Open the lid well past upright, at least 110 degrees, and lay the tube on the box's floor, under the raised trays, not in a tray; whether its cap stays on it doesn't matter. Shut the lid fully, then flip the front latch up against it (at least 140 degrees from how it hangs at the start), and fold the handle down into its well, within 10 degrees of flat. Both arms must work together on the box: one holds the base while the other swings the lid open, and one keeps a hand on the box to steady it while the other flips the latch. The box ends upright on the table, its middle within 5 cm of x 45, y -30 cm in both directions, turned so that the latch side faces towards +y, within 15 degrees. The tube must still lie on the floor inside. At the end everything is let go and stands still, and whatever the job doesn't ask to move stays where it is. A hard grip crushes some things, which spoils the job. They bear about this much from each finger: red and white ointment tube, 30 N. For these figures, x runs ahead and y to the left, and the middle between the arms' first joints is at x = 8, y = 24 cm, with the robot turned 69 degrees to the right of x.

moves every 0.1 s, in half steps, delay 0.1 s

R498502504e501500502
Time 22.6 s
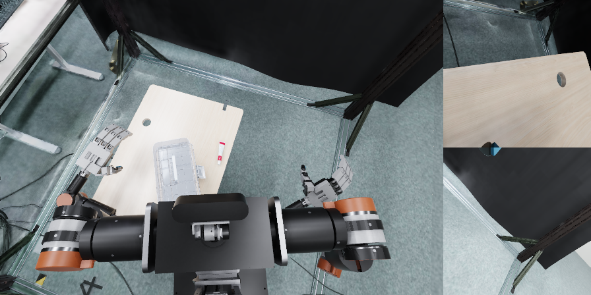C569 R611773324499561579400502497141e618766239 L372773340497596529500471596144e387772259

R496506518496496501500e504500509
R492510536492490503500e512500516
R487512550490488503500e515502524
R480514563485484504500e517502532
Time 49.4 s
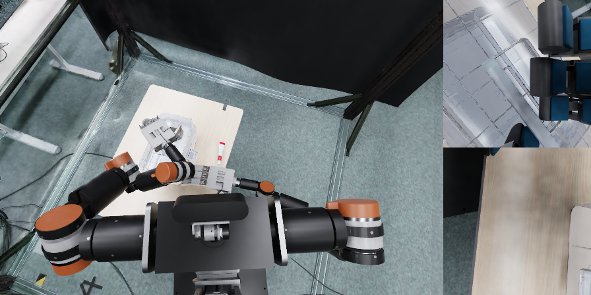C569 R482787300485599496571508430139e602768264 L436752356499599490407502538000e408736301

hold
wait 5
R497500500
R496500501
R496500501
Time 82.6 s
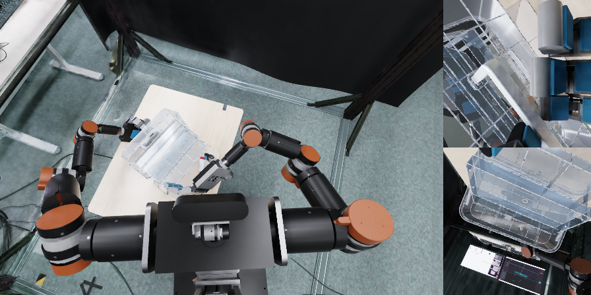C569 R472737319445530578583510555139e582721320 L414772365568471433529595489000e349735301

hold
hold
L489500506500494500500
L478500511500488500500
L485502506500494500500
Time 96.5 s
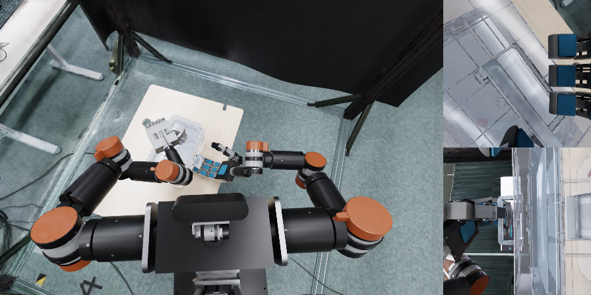C569 R482768343422455543561428534140e593733316 L442752354499599489413505550033e402721312

L500506500e502530486
L499504498e502536483
L500508497
L500506500
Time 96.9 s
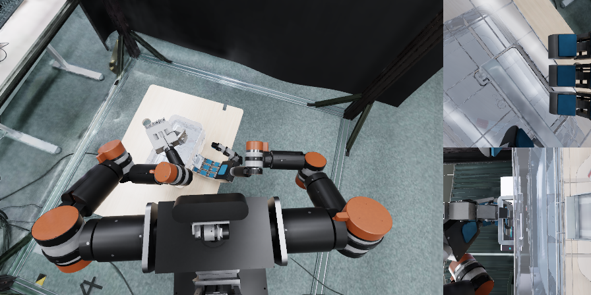C569 R482768343422455543561428534140e593733316 L442753353499599489413504550033e403726310

L500504500
L500504500e503520488
L500506500e502524486
L502508499
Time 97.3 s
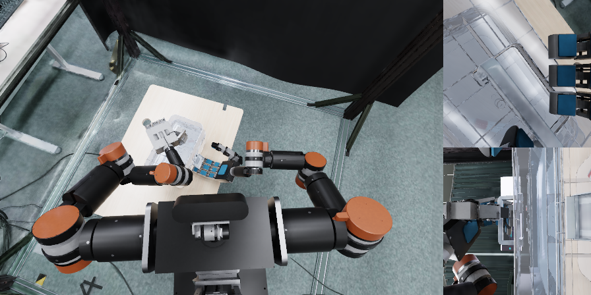C569 R482768343422455543561428534140e593733316 L442754354499599490413504550033e403728308

L500504500
L500504500
hold
Le501514492
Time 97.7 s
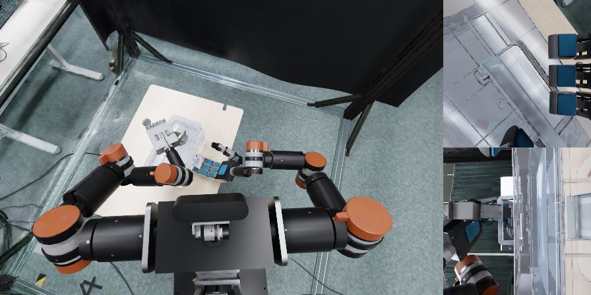C569 R482768343422455543561428534140e593733316 L442755353499599489413505550033e403729308

Le501514492
hold
hold
hold
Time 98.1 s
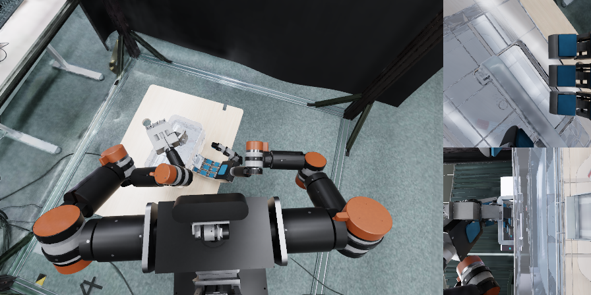C569 R482768343422455543561428534140e593733316 L442756353499599489413505550033e403731307

hold
hold
hold
hold
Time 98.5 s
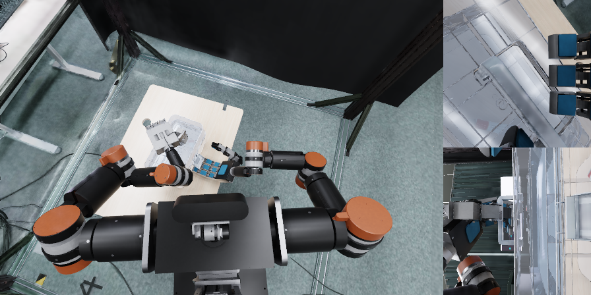C569 R482768343422455543561428534140e593733316 L442756354499599489413505550033e403731307

hold
L500504500
L500506500
hold
L500502500
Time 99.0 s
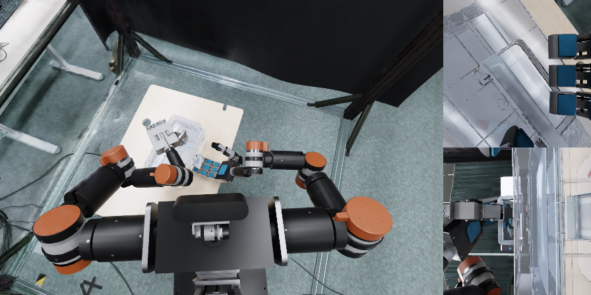C569 R482768343422455543561428534140e593733316 L442756353499599489413505550033e403732306

L500504500
Le502516489
L500504500e503520488
L499508498
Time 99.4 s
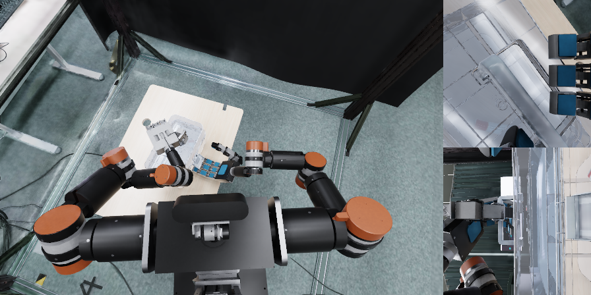C569 R482768343422455543561428534140e593733316 L442757354499599489413504550034e403733305

L499504498
L500500500
hold
hold
hold
hold
L500502500
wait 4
R510492503500498500500
R521486504500494500500
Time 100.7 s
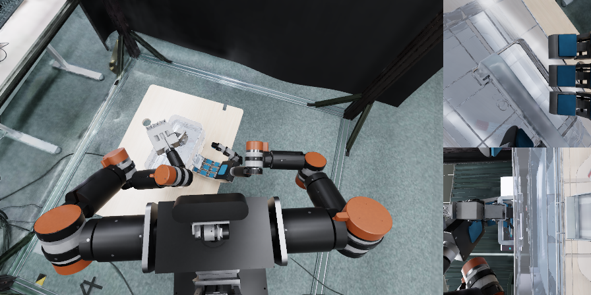C569 R483768343422455543561428534140e594733317 L442757354499599489413504550033e403734304

R527478500
R530470493
R523462490
R520456493
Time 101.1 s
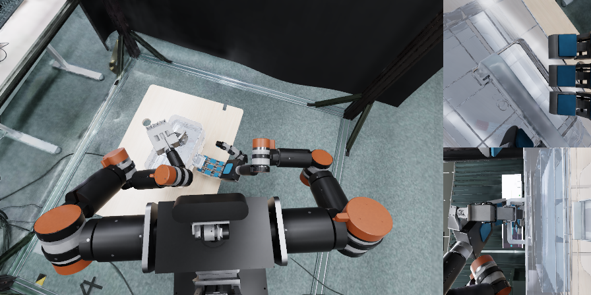C569 R488762342421455541560428535141e599731319 L442757354499599489413504550033e403734304

R509454496
R498454501e488496501
R491460504e482502499
R485468504
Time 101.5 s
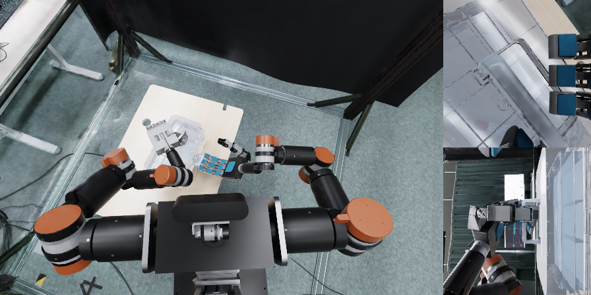C569 R490753342421455541560428535141e599728320 L442757354499599489413504550033e403734304

R487480502
R490492503
R492496503
R494496502e490510493
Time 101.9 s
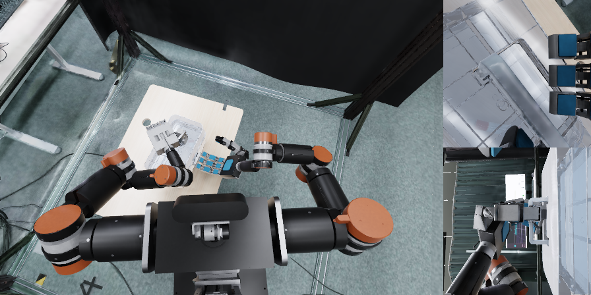C569 R487749343421455541560428535141e596727320 L442757354499599489413504550033e403734304

R494496502e488512491
R493496500
R496498501
R496500501
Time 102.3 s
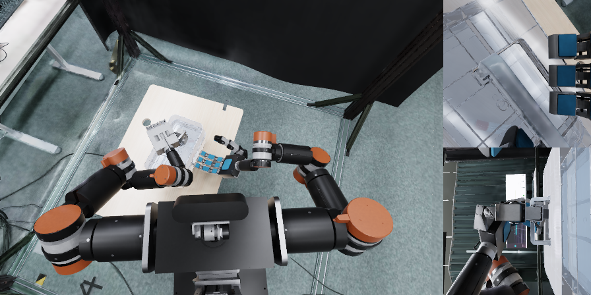C569 R486748343421455541560428535141e595728320 L442757354499599489413504550033e403734304

R496498501
R496498501
R496500501
R496500501
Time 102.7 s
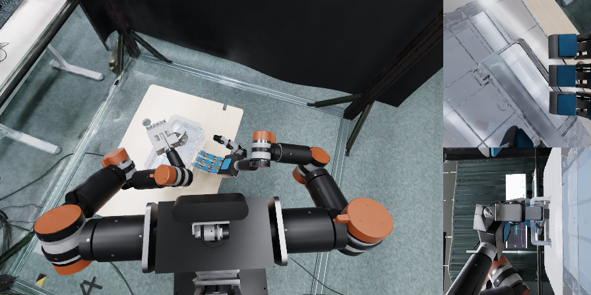C569 R485748343421455542560428535141e594728320 L442757354499599489413504550033e403734304

R496498501
R496498501
hold
R497500502
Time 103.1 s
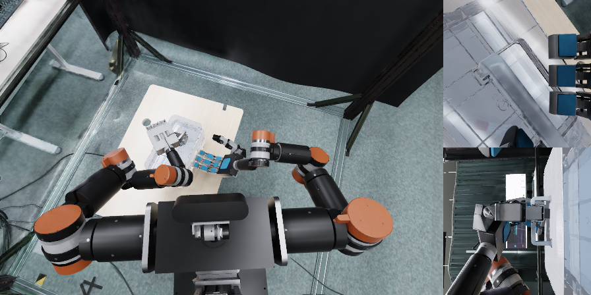C569 R485748344421455542560428535141e593727320 L442757354499599489413504550033e403734304

R496500501
R496500501
R496500501
hold
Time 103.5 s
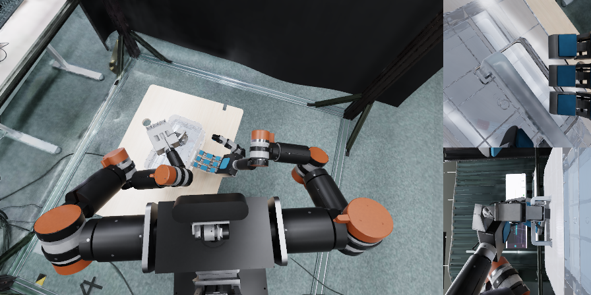C569 R484748344421455541560428535141e593727320 L442757354499599489413504550033e403734305

hold
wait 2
R504500499 L496490501
R509500496 L492480503500498500500
R511500494 L494480505
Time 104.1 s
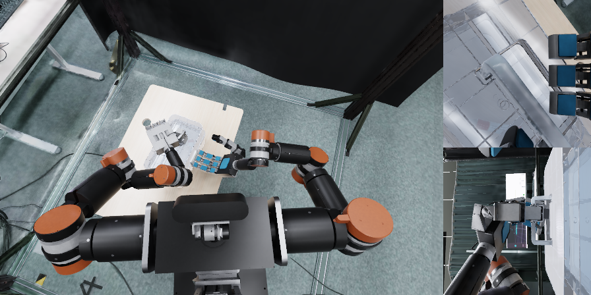C569 R484748344421454541560428535141e593727320 L441756354499599489413505549033e403734305

R506500498 L497488502
R509502498 L498494501
R514502495 L500494500
R515502494 L500492500e505508494
